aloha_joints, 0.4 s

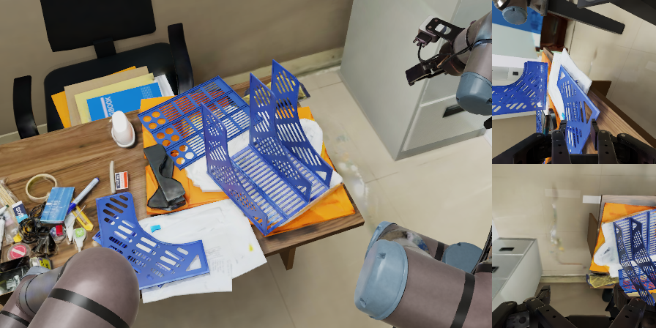R joints 45 -126 111 -95 -69 -42, 379 -364 426, 49 1 -87, -1 100 1, 88. L joints 139 -78 130 -106 -143 41, 274 493 101, 38 -79 -48, -22 43 -87, 36. Camera -295 308 1291, 55 -20 -81, -34 -94 0
[2.418, -1.361, 2.264, -1.858, -2.503, 0.722, 0.41, 0.783, -2.205, 1.945, -1.666, -1.211, -0.724, 1.00]

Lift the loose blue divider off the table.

[2.433, -1.236, 2.290, -1.922, -2.548, 0.800, 0.40, 0.783, -2.205, 1.945, -1.666, -1.211, -0.724, 1.00]
